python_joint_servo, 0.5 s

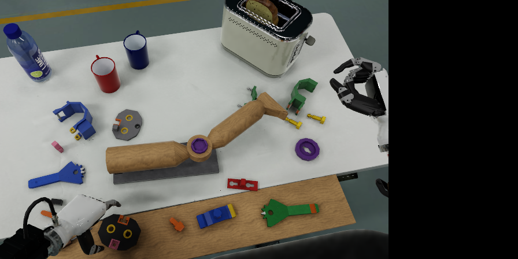R joints -7 -38 90 112 -59 -14 7, 419 -287 378, 37 81 45, 78 -54 33, 11, tips -58 128 174, -66 166 193, -64 126 142, -82 132 131, -102 138 120. L joints 3 53 -63 -114 115 -22 -1, 287 204 60, -26 -43 -86, 89 -45 -4, 92, tips 17 99 181, 14 222 182, 28 136 142, 50 141 136, 71 145 129. Camera 98 30 867, 46 -8 -89, -17 -99 0
right.servo_j([-0.127, -0.658, 1.574, 1.947, -1.035, -0.236, 0.120])
right.gripper.move(0.011)
right.move_thumb(-0.058, 0.128, 0.174)
right.move_index(-0.066, 0.166, 0.193)
right.move_middle(-0.064, 0.126, 0.142)
right.move_ring(-0.082, 0.132, 0.131)
right.move_little(-0.102, 0.138, 0.120)
left.servo_j([0.048, 0.922, -1.107, -1.990, 2.002, -0.382, -0.012])
left.gripper.move(0.092)
left.move_thumb(0.017, 0.099, 0.181)
left.move_index(0.014, 0.222, 0.182)
left.move_middle(0.028, 0.136, 0.142)
left.move_ring(0.050, 0.141, 0.136)
left.move_little(0.071, 0.145, 0.129)

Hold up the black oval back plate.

right.gripper.move(0.009)
left.servo_j([0.054, 0.884, -1.069, -1.957, 2.051, -0.350, -0.018])
